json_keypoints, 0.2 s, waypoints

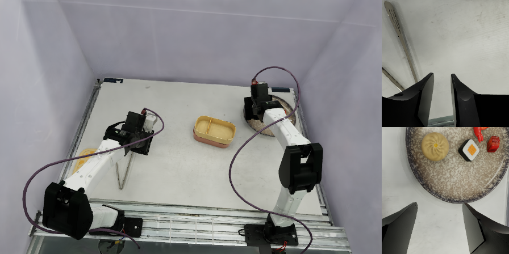R 486 -277 139, 64 -25 -73, -4 -95 29, 63. L 291 224 121, 48 -13 -87, -26 -96 0, 25. Camera -123 32 950, 54 0 -84, 5 -100 3
{"right": {"points": [409.1, -246.2, 226.3, 487.5, -236.9, 126.7, 483.8, -316.5, 151.3]}, "left": {"points": [233.3, 239.7, 224.9, 285.3, 202.0, 121.1, 297.1, 245.4, 121.0]}}

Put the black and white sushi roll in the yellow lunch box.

{"right": {"points": [449.6, -268.7, 213.8, 536.4, -277.3, 121.3, 508.5, -354.2, 140.4]}, "left": {"points": [232.7, 240.5, 224.2, 285.0, 202.1, 120.7, 297.3, 246.9, 120.7]}}
